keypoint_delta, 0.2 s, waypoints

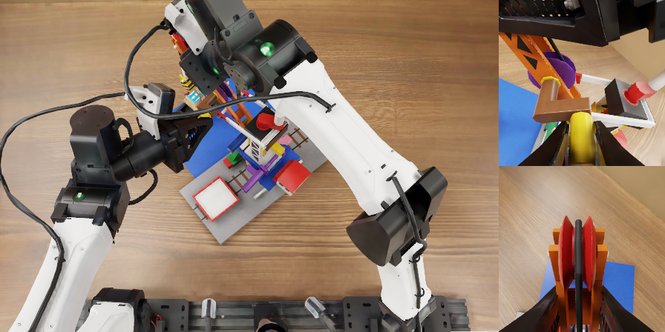R -95 606 386, -47 75 46, 68 -2 73, 27. L -87 638 286, 76 29 58, 64 -48 -60, 16. Camera 890, -1 95 31, 100 1 0

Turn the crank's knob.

R500499499500498502492499495 L500501501499503499505499494
